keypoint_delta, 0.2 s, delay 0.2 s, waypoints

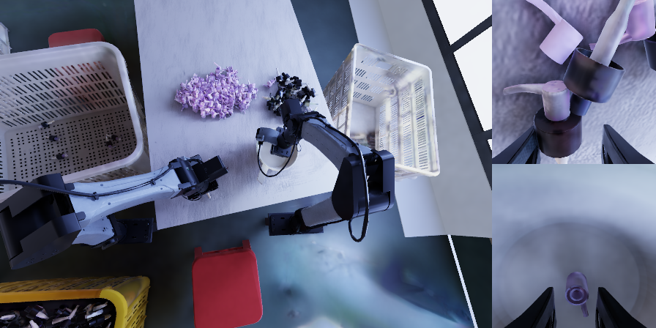R 212 711 265, -14 99 2, 20 1 98, 29. L -44 715 112, 17 98 7, 89 -18 41, 44. Camera 1157, 13 95 27, 99 -14 0

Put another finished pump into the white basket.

R500500499499501498500500507 L495509498501500500493500496
